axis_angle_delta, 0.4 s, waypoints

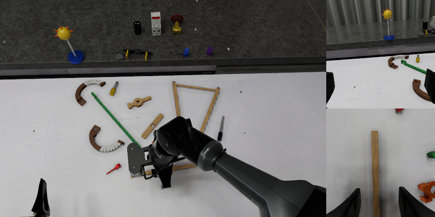R 255 -8 68, 0 24 -97, 99 11 3, 39. L 188 300 189, 100 2 -7, 1 -100 -10, 100. Camera 91 -23 710, 48 -2 -88, -5 -100 0

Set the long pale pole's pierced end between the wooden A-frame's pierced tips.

right position: -0.9 0.2 -0.3; rotation: 0.29 0.91 0.31 2.0; gripper: 3.9
